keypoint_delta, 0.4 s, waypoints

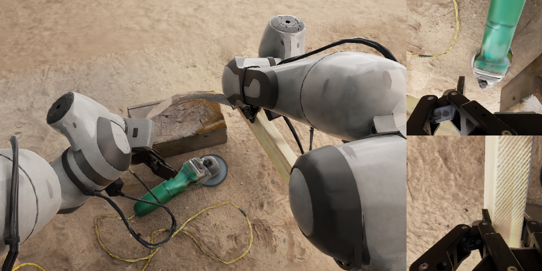R 152 804 568, -5 100 4, -89 -2 -45, 31. L -96 793 408, 46 88 12, -61 22 76, 80. Camera 963, 0 85 53, 100 0 0

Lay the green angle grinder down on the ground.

R497526502475498488531500516 L530505500473498518474524498
